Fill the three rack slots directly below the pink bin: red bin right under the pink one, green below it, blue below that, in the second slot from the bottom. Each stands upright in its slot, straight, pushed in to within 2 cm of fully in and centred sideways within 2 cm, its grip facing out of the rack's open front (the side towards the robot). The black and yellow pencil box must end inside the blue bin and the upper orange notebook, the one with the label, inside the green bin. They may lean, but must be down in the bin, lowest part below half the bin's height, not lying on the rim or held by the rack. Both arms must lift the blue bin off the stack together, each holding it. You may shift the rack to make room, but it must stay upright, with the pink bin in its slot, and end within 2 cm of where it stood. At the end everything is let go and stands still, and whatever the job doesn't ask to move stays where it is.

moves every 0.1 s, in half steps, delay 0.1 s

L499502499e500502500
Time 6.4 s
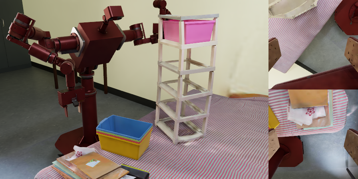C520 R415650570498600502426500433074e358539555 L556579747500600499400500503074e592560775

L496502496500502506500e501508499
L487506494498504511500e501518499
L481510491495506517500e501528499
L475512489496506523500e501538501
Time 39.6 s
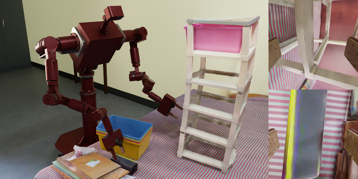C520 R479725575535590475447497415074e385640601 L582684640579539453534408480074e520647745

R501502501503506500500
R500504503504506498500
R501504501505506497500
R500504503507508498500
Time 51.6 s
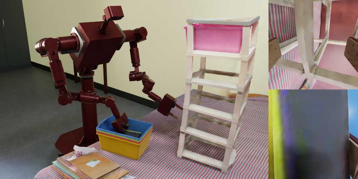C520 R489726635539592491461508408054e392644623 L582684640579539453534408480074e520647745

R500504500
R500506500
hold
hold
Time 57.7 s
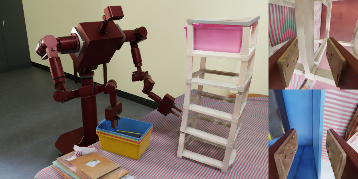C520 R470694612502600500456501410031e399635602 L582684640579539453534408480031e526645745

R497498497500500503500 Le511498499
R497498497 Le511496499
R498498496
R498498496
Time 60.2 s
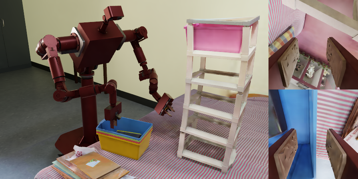C520 R468693610500600500456500410031e399635601 L562673618532517407551414502031e541642755

L407528516503546527500e533486529
L408538533510546528500e531486528
L412544547517544529500e531486528
L420550560523540526500e531484525
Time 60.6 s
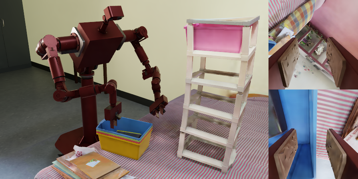C520 R468693610500600500456500410031e399635601 L542679622494523403566428479030e548639761

L430552566524534524500e525486523
L440550573527528524500e522486523
L450548573528524520500e519486520
L461544567526522516500e518488516
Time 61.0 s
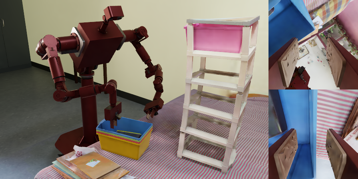C520 R468693610500600500456500410031e399635601 L527690636466537414570448450030e553636766

L472532555521516513500e512492511
L482522541515510508500e508494510
L490514526510506504500e506496505
L496506510e501498501
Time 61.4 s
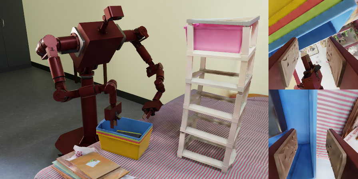C520 R468693610500600500456500410031e399635601 L521696647454545424567462437030e555634768

hold
hold
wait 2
L477496496501506501500e499502489
L416488486504524504500e496502456
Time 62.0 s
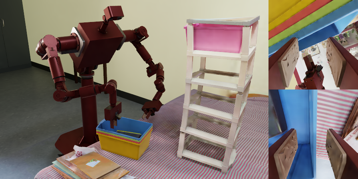C520 R468693610500600500456500410031e399635601 L520697648452546425566463435030e555634766

L345480484509546505500e494502414
L299476499516564501500e491494379
L288482527523578486500e485480349
L318498557528584466500e475462333
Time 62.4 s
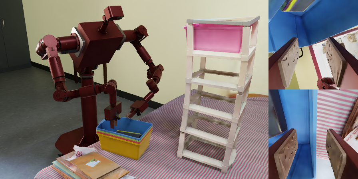C520 R468693610500600500456500410031e399635601 L485694648428552454537473411030e553633748

L377516575530582446500e463444329
L450530571526572426500e453428337
L518530549515560414500e444416353
L569516516504544412500e444418383
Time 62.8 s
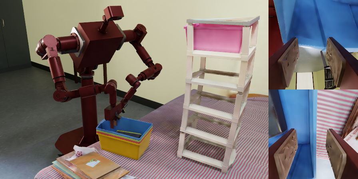C520 R468693610500600500456500410031e399635601 L465699663448585507476493403030e546621715

L587500490496532418500e444426407
L578488476491520435500e453442436
L551486479492510461500e473464465
L519492490496504486500e491486486
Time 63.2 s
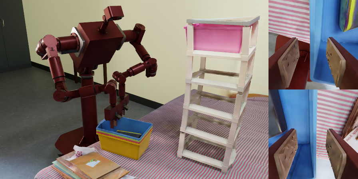C520 R468693610500600500456500410031e399635601 L480699662501599511457510410030e535608696

L504498498
hold
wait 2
R499508499500500500495 L500512500
R500518497500500500495 L500524500
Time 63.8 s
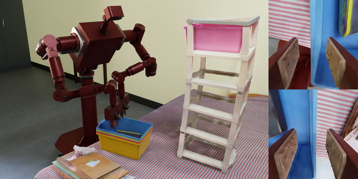C520 R468693609500600500456500410030e399635601 L482699662505599510457511410030e534607695

R501522499 L499528501
R499524499 L500530503
R499522499 L501528501
R500514500 L500518500
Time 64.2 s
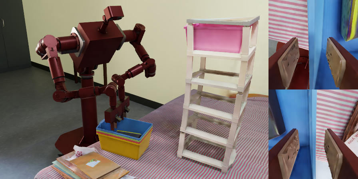C520 R469697609500600500455500410027e398635602 L482705662505599510457511410030e533609696

R501516499 L501520501e495520512
R500520497 L500526503e492524515
R499522499 L497528503
R499522499 L499526501
